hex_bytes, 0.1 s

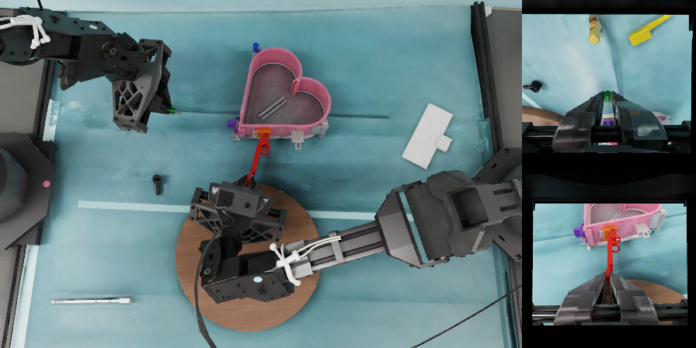R 10 773 207, 21 47 86, 97 0 -24, 5. L -142 768 341, 26 97 -4, 23 -2 97, 9. Camera 815, 4 96 27, 100 -4 0

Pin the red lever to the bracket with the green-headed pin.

800800800800800800FFF7E47FE7F17C97F2866FFF
